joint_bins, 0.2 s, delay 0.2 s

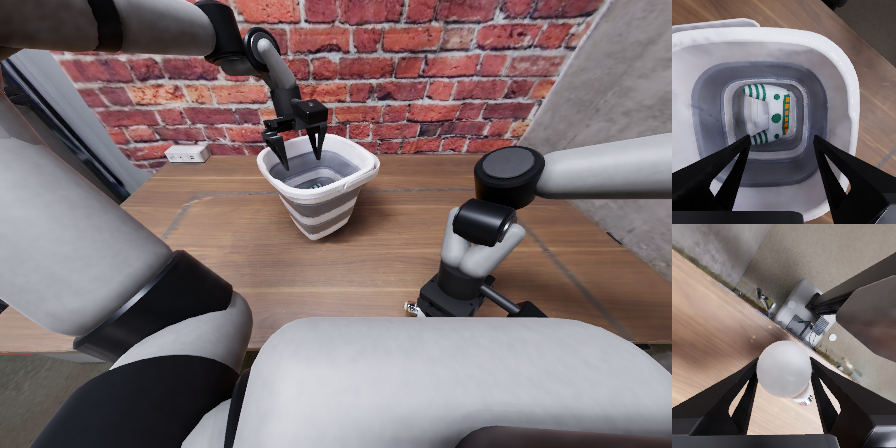R joints -94 64 -99 -132 -34 -67 -59, 186 -144 62, -23 -15 -96, -61 79 2, 58. L joints 25 153 58 -98 69 -35 -91, 478 132 204, -26 -17 -95, -59 80 1, 78. Torso joints 578. Base. Camera 63 57 432, 69 -1 -73, 0 -100 1

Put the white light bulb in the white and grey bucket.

110 126 125 139 160 128 118 151 112 113 104 115 125 133 127 224 128 128 128 128
